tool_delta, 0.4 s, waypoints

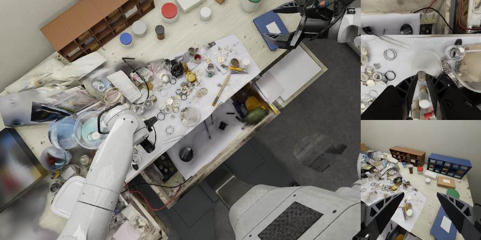R 281 661 373, -73 57 37, 44 -2 90, 80. L -138 850 55, 0 100 0, -77 0 -63, 27. Camera 895, 0 99 12, 100 0 0

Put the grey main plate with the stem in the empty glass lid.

L501517527500500493489
